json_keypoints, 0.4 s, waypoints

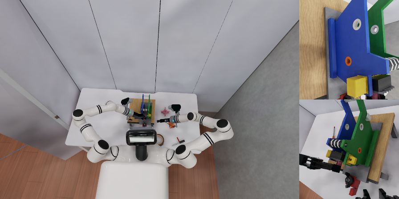R 302 -106 250, 17 63 -75, 34 -76 -56, 22. L 325 21 234, 5 -68 -74, -3 -74 68, 16. Camera -178 -48 1465, 48 2 -88, 6 -100 0
{"right": {"points": [281.5, -182.0, 340.3, 295.0, -90.0, 261.5, 309.1, -121.9, 238.0]}, "left": {"points": [319.3, 102.4, 321.8, 324.7, 8.2, 245.5, 325.6, 34.4, 221.5]}}

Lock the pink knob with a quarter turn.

{"right": {"points": [281.7, -182.1, 340.4, 295.2, -90.3, 261.5, 309.1, -121.8, 238.2]}, "left": {"points": [318.9, 105.9, 317.6, 324.6, 10.4, 243.6, 325.0, 31.6, 222.4]}}
